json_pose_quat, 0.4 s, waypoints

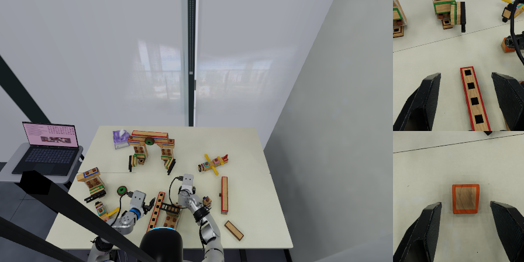R 411 -64 50, 69 -13 -71, -18 -98 0, 49. L 316 121 149, 83 -31 -47, -35 -94 0, 53. Camera -62 -68 1000, 68 -4 -73, -3 -100 2
{"right": {"position": [0.411, -0.064, 0.050], "rotation": [0.035, 0.922, -0.083, 0.377], "gripper": 0.049}, "left": {"position": [0.316, 0.121, 0.149], "rotation": [0.090, 0.844, -0.154, 0.506], "gripper": 0.053}}

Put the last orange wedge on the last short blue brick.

{"right": {"position": [0.423, -0.068, 0.019], "rotation": [0.036, 0.922, -0.087, 0.376], "gripper": 0.047}, "left": {"rotation": [0.089, 0.844, -0.153, 0.505]}}
